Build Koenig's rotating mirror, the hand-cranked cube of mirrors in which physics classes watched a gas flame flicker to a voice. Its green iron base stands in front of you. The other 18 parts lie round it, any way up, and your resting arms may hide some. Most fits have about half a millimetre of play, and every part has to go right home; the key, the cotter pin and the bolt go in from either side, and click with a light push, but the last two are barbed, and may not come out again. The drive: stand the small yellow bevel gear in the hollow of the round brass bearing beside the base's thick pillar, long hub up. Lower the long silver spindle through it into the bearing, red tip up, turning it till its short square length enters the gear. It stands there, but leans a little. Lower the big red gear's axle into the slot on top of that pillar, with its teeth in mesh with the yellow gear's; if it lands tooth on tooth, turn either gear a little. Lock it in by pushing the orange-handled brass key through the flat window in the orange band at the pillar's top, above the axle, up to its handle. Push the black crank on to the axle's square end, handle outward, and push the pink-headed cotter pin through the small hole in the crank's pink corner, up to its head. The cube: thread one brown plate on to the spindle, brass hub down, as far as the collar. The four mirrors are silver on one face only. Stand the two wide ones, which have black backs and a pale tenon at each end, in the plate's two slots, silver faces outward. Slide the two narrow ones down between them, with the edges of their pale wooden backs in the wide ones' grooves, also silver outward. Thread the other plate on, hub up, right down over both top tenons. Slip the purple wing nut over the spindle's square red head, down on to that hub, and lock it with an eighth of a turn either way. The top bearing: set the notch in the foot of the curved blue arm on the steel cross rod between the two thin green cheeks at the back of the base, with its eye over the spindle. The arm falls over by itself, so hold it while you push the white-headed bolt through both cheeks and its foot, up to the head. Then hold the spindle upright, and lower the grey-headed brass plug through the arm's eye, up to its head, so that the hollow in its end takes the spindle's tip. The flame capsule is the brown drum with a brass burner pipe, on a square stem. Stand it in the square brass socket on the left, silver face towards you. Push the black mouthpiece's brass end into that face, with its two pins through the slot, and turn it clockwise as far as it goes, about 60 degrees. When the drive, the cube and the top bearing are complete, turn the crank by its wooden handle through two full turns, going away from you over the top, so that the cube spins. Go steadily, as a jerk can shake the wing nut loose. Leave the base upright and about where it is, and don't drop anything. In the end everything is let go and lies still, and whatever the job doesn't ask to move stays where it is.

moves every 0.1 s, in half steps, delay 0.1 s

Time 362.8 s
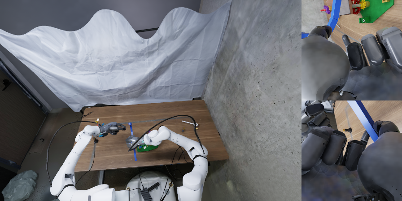C548 R456761379483560578598503519012e572736343 L439748398592533480486577563027e368727295

R483504495501496502490
R485506497
R490506498
R495504497
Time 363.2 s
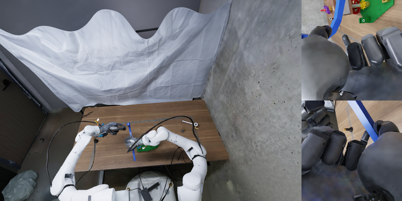C548 R453762379481558579598503521012e570736344 L439748398592533480486577563027e368727295

Re503492503
Re503492503
hold
R499496498
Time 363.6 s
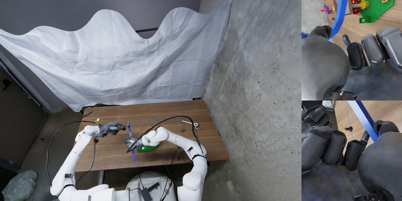C548 R452763378481559579598503521012e570736344 L439748398592533480486577563027e368727295

R499496498
R499496498
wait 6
L506504501
L514508501
L525516503
